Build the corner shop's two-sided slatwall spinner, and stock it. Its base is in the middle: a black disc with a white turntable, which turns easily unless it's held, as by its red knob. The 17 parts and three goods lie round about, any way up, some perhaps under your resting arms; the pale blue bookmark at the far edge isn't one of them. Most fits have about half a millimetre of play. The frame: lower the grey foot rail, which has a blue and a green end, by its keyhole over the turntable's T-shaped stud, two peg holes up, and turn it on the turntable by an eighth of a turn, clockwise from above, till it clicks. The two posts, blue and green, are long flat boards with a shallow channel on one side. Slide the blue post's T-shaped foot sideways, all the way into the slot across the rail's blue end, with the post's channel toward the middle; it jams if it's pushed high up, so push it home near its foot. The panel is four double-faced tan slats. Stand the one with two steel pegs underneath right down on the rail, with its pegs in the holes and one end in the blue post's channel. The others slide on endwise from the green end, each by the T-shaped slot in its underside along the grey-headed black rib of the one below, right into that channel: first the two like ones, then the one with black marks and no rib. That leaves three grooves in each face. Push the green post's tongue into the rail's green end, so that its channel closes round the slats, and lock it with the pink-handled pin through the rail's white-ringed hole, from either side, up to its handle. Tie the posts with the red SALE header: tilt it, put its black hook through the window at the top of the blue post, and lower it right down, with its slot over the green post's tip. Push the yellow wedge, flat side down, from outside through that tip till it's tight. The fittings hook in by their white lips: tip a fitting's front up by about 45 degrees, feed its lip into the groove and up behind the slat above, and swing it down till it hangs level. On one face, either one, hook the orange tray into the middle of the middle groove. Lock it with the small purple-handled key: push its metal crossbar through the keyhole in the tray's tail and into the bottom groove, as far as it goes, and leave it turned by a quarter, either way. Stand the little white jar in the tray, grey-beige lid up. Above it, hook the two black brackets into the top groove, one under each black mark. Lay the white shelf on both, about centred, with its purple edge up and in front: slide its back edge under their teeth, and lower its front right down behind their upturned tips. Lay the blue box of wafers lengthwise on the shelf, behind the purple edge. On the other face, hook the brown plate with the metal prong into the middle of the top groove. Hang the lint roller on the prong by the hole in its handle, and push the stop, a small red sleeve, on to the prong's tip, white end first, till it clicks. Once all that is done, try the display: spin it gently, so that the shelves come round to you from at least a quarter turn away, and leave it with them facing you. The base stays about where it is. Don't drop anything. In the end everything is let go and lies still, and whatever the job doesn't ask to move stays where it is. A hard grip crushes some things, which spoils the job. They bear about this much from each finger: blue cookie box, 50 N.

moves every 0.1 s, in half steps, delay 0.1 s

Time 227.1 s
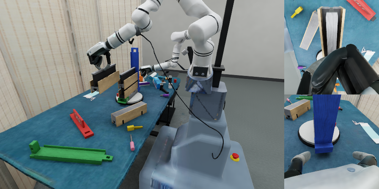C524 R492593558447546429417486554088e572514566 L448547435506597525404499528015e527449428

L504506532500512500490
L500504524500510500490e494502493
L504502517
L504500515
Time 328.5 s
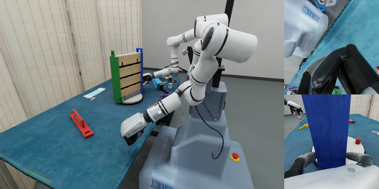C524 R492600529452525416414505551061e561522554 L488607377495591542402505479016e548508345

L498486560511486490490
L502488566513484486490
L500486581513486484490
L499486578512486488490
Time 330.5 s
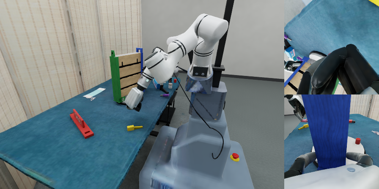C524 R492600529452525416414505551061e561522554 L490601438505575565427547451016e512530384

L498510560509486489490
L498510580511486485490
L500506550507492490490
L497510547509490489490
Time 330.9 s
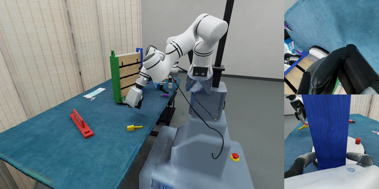C524 R492600529452525416414505551061e561522554 L489603449505572570435555447016e510533393

L493518556511484485490
L494514559513486486490
L493516547510488487490
L490518537509488489490
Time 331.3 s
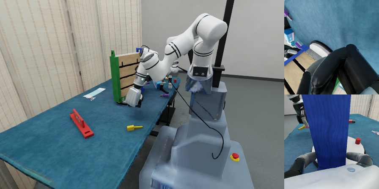C524 R492600529452525416414505551061e561522554 L487606459504566575446564445016e510534399

L494514534509490489490
L495512526508492492490
L493510521504496495490
L494510515
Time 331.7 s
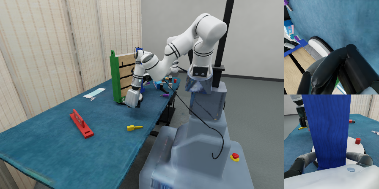C524 R492600529452525416414505551061e561522554 L485609464503563578455570445016e510535403

L494510515
L494510513
L494510513
L493510512
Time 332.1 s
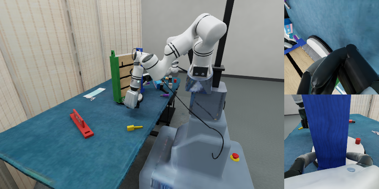C524 R492600529452525416414505551061e561522554 L484611465503562578455571445016e510535405

L497506512e493490506
L499502506e493490501
hold
hold
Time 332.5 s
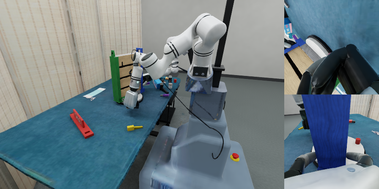C524 R492600529452525416414505551061e561522554 L483612467503562578455571446016e509534406

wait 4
L498500504
L495498507
L494498508
L494500508
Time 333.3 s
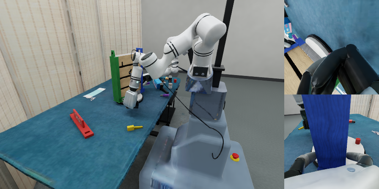C524 R492600529452525416414505551061e561522554 L482612467503562578455571446016e509533407

L494500508
L494500508
L497500507
L498500504
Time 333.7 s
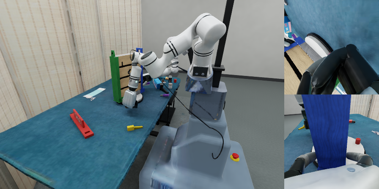C524 R492600529452525416414505551061e561522554 L481612468503562578455571445016e508533408

hold
hold
L498500504
L496500505
L493500506
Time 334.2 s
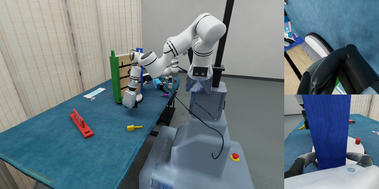C524 R492600529452525416414505551061e561522554 L481612469503562578455571446016e508533408

L493500506
L496500505
hold
hold
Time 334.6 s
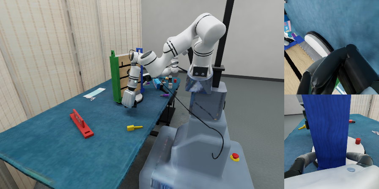C524 R492600529452525416414505551061e561522554 L480612469503562578455571446016e508532409

hold
L497500503
L494500504
L493502506501502503490
L492504508503502503490
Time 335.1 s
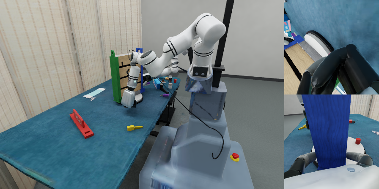C524 R492600529452525416414505551061e561522554 L479612470504562578455571446016e508532410

L495502507
L498500506501496498490
L499498506497496497490
L498496504495498496490
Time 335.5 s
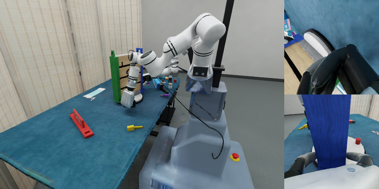C524 R492600529452525416414505551061e561522554 L478612471503561579455571446016e508532411

L498496499495502496490
L498496499497504497490
L496500498501506498490
L496502498502506501490
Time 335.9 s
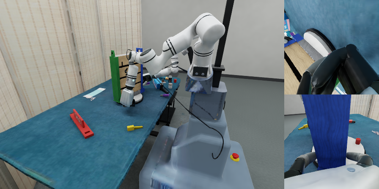C524 R492600529452525416414505550061e561522554 L477611471505563577455571445016e507531413

L497504501503502503490
L497504503505502504490
L496502505504498502490e494492498
L497500507500496500490e493488510
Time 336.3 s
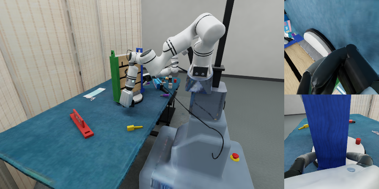C524 R492600529452525416414505550061e561522554 L477612472505562579454571447016e507531412

L498498504
hold
hold
hold
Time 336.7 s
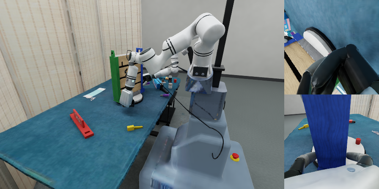C524 R492600529452525416414505550061e561522554 L476612472504562578454571446016e507530413

L499502502
L497504503503500503490
L498502506502498501490
L498500504500496500490
L498498504497496497490
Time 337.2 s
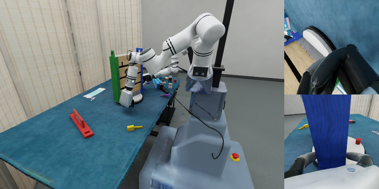C524 R492600529452525416414505550061e561522554 L476612473503561579454571446016e507530413

L499496502495500496490
L497496501497502497490
L496498500499504497490
L496500500501504498490
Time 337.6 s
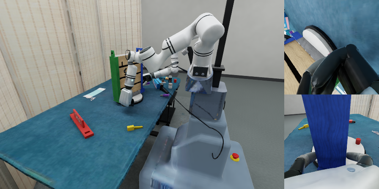C524 R492600529452525416414505550061e561522554 L475612473505563577455571445016e506529416

L496500500502504501490
L496502500503504503490
L495504502505502504490
L496502505502498501490
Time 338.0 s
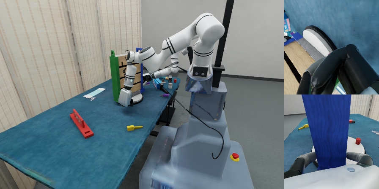C524 R492600529452525416414505550061e561522554 L474612473506562578454571447016e506528415

L498500506500496500490
hold
hold
hold
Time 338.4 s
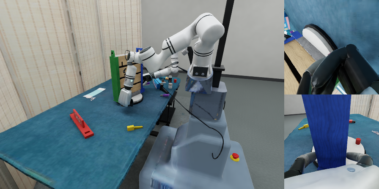C524 R492600529452525416414505550061e561522554 L474612474505562578454571447016e506529415

hold
L499502502502500501490
L497502503503500503490
L496502505502496501490
L498500506
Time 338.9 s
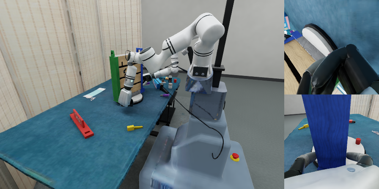C524 R492600529452525416414505550061e561522554 L474612474504561579454571447016e506529415

L498498504497498497490
L498496504495498496490
L497498501497500497490
L496498500499504497490
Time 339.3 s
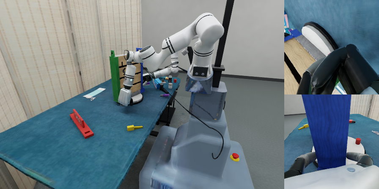C524 R492600529452525416414505550061e561522554 L473612475504563578456571445016e506528418

L496500500500506500490
L496502500
L495502502503504503490
L494502504507502505490
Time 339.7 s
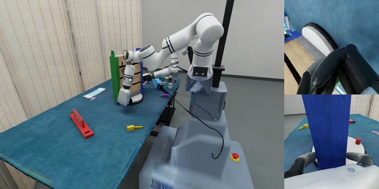C524 R492600529452525416414505550061e561522554 L473612475506563577454571446016e506527419

L497502503504498502490
L498498506500496500490
L497498503
hold
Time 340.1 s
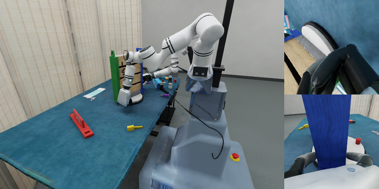C524 R492600529452525416414505550061e561522554 L472612476505562578454571446016e506528418

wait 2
L497500501
L497502501503500503490
L498500504503498503490
L498500506500496500490
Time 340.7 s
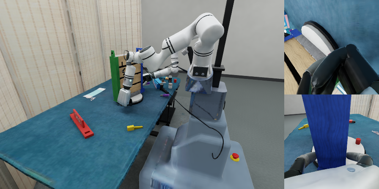C524 R492600529452525416414505550061e561522554 L472612476504562579454571447016e506528418

L496498505499496497490
L496498505497498497490
L497498503497502497490
L497498503
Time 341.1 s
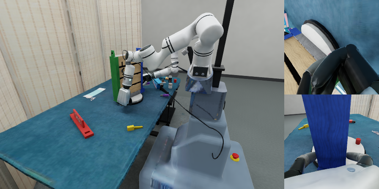C524 R492600529452525416414505550061e561522554 L472612476504563578456571445016e506527420

L495500502502504501490
L495500502501506503490
L494502504503504503490
L494502504504502506490
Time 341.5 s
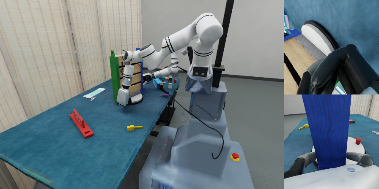C524 R492600529452525416414505550061e561522554 L471612476507563577455571446016e506527421

L496500505503498503490
L496498505
L496500505
L496500505
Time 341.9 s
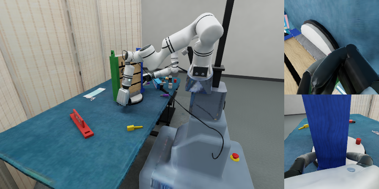C524 R492600529452525416414505550061e561522554 L471612477506562578454571446016e506527420

L497500503
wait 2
L499500502500498500518
L500500500500500500518
L510502491500500500512
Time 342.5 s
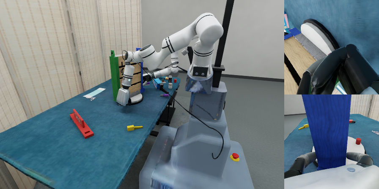C524 R492600529452525416414505550061e561522554 L470612477505562578454571447018e506527420

L527506477499500497505
L529508469
L525506472
L518504479
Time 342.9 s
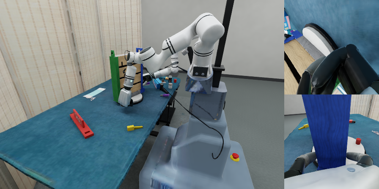C524 R492600529452525416414505550061e561522554 L474612475505561579454572448023e507529416

L510502487496502498481
L504502491496500498481
L503502493498500499494
L503502493498500499505
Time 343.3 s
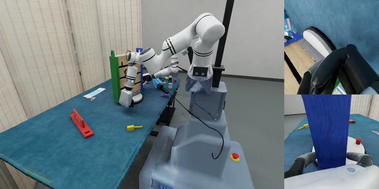C524 R492600529452525416414505550061e561522554 L476613474505561579454571448005e507530414

L503502493
L503502493
L502502494
hold
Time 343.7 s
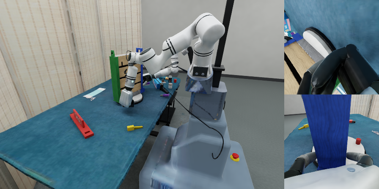C524 R492600529452525416414505550061e561522554 L476613473505562579454571447005e507530414

L494500504
L490500509
L493498512
L494500513
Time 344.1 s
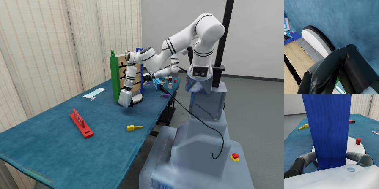C524 R492600529452525416414505550061e561522554 L474613473505562578454571446005e506529415

L494502513
L493500517
L493500517
L497500512
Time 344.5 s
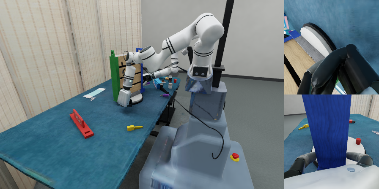C524 R492600529452525416414505550061e561522554 L473613474505563578454571446005e506528417

L497498512
L497498512
L497498512
L497498512
L497498512
L497498512
L497498512
L497498512
L497498512
L497498512
L497498512
L497498512
R500500500500500500530 L511496496
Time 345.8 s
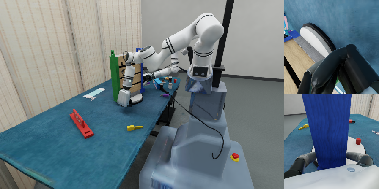C524 R492600529452525416414505550061e561522554 L472613474505563577455571445005e506528418

R499500502500500500530 L526492481
R499500502500500500515 L518484453497502503500
R500502500500500500506 L504476436493502506500
L496480455495502507500
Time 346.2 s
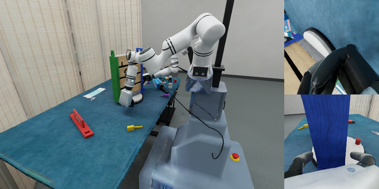C524 R492600529452525416414505551078e561522554 L476610469505563578453570446005e506529411

L483486458492502509500
L471482451487504514500
L462480438484504517500
L475488461491502511500
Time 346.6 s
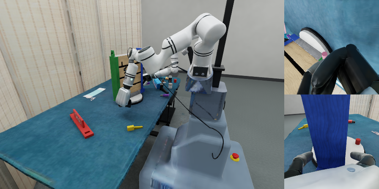C524 R492600529452525416414505550079e561522554 L471607459501569573447562442005e505527404

R508496512 L475486463491502511507
R514492523 L468480453487504514507
R516490533 L457476442487504516500
R510492522 L475486463492502509500
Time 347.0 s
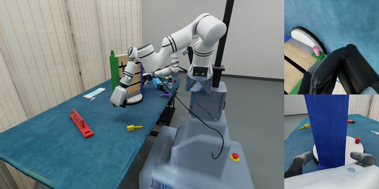C524 R494599532452525416414505550079e562521556 L465603449496574567440551439005e504524400

R510494522 L472486464492502509508
R513490525 L464482456490504513508
R516490533 L454478445487502516506
R510492522 L473488467492502509500
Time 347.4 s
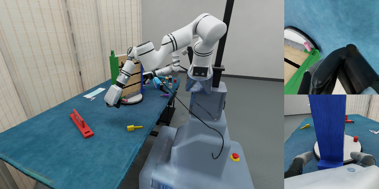C524 R496598537452525416414505550079e564520558 L458599440490578561435541436010e503521396

R504496511 L470488468492504509509
R501496503 L462486457488504512509
L451480446487502516506
L469488465492502509500
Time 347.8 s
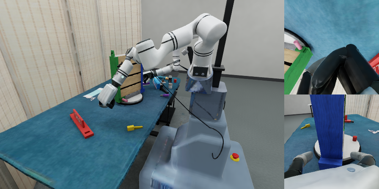C524 R497597538452525416414505550079e565519559 L450596432484582555430530435016e503519393

L469492467494502508510
L458492460491504511510
L449490447487504514507
L466494468492502509500
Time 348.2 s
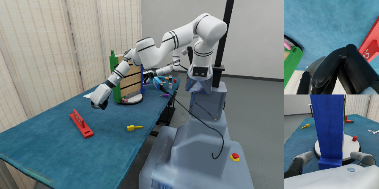C524 R497597539452525416414505551079e565519559 L442594423479584550427520435022e503518390

L467502466494502508500
L456506461492504509500
L452506451489502510500
L467504471494502508500
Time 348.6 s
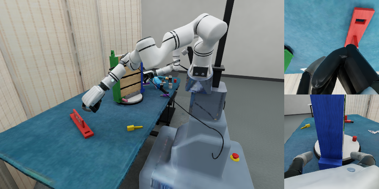C524 R497597539452525416414505551079e565519559 L433594415473585545425511435023e504518388

L476514479496502505500
L477520482496502505500
L479520482
L486518487497502503500
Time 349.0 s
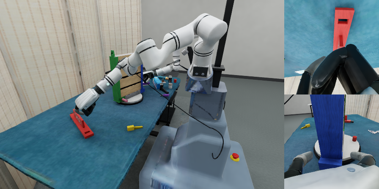C524 R497597539452525416414505551079e565519559 L427596410469585542424505435023e504519388

L489514491
L492514494
L492512494499502502500
L493512497
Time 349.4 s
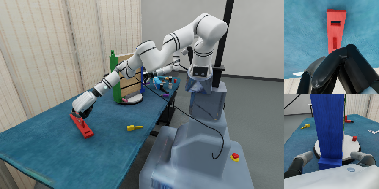C524 R497597539452525416414505551079e565519559 L425598407468586541424502435023e505521389

L493512495
L492510494499500502500
L496508498
L500506504
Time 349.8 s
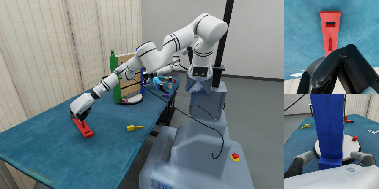C524 R497597539452525416414505551079e565519559 L423599405467585540424501435023e505522389

L500502504
L502502505
L501502507
L500502504
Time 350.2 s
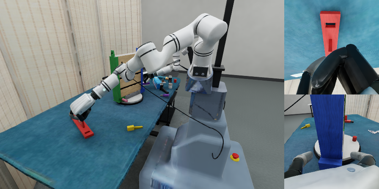C524 R497597539452525416414505551079e565519559 L423600405467585540424501435023e505522390

L501502503
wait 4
L494516508
L489528515
L490528518
L491520511
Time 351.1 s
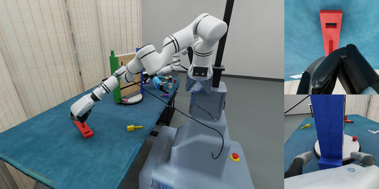C524 R497597539452525416414505551079e565519559 L422604408467585540423501436023e505524393

L492516508
L495514507
L495514507
L496508505
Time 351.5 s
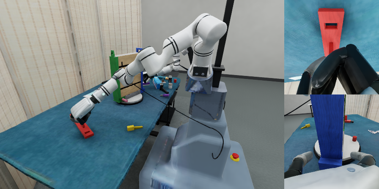C524 R497597539452525416414505551079e565519559 L420607409467585540423501436023e506527397

L496508505
L494510504
L495510507
L498504506498500499474
